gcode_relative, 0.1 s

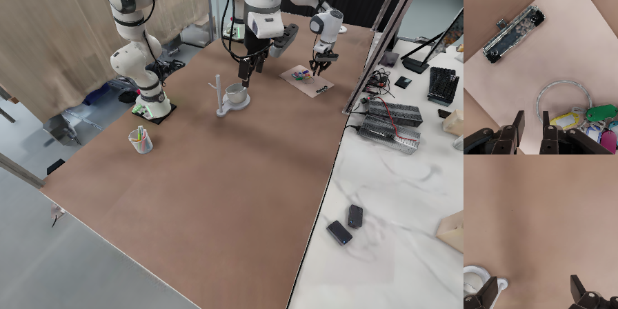R 613 -584 453, -7 1 -100, -4 -100 0, 88. L 724 210 53, 0 0 -100, -89 -45 0, 25. Camera 859 -1144 868, -30 51 -81, 87 49 -2

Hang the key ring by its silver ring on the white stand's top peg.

T2 G91 G1 X-0.2 Y-0.6 Z-2.3 A0.0 B0.0 C0.0 S25.6
